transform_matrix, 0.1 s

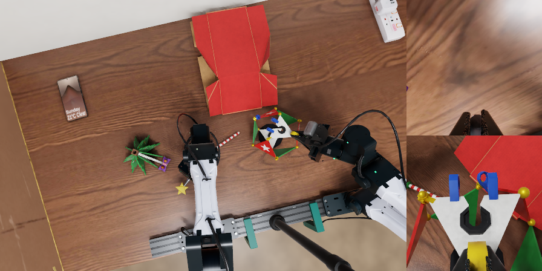R 256 -79 170, 55 67 -50, 77 -64 0, 10. L 210 256 85, -16 24 -96, -76 -65 -3, 8. Camera 209 220 1043, 12 -3 -99, -23 -97 0
right matrix: 0.320 0.772 0.549 0.256 0.387 -0.635 0.668 -0.079 0.865 -0.001 -0.502 0.170; gripper: 0.010
left matrix: 0.627 -0.761 -0.164 0.210 -0.724 -0.648 0.239 0.256 -0.288 -0.031 -0.957 0.085; gripper: 0.008

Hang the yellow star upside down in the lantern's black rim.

right matrix: 0.321 0.772 0.548 0.256 0.388 -0.635 0.668 -0.079 0.864 -0.002 -0.504 0.170; gripper: 0.000
left matrix: 0.684 -0.727 0.053 0.245 -0.728 -0.676 0.113 0.221 -0.046 -0.116 -0.992 0.113; gripper: 0.000
